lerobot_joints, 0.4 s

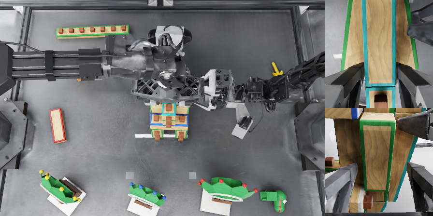R joints -26 21 60 -24 -78 -82, 97 -62 114, 3 100 -6, 9 6 99, 55. L joints 7 24 -15 0 77 -79, 60 -20 146, 0 -6 -100, -6 -100 6, 31. Camera -156 -1 806, 29 0 -96, 0 -100 0
{"right_j1.pos": -26.0, "right_j2.pos": 20.8, "right_j3.pos": 59.6, "right_j4.pos": -24.5, "right_j5.pos": -77.7, "right_j6.pos": -82.2, "right_grip.pos": 97, "left_j1.pos": 6.8, "left_j2.pos": 24.2, "left_j3.pos": -14.7, "left_j4.pos": -0.3, "left_j5.pos": 76.6, "left_j6.pos": -79.1, "left_grip.pos": 55}

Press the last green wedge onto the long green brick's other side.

{"right_j1.pos": -18.3, "right_j2.pos": -9.1, "right_j3.pos": 64.0, "right_j4.pos": -15.7, "right_j5.pos": -29.4, "right_j6.pos": -84.3, "right_grip.pos": 99, "left_j1.pos": 7.0, "left_j2.pos": 24.5, "left_j3.pos": -15.1, "left_j4.pos": -0.1, "left_j5.pos": 77.4, "left_j6.pos": -79.4, "left_grip.pos": 0}
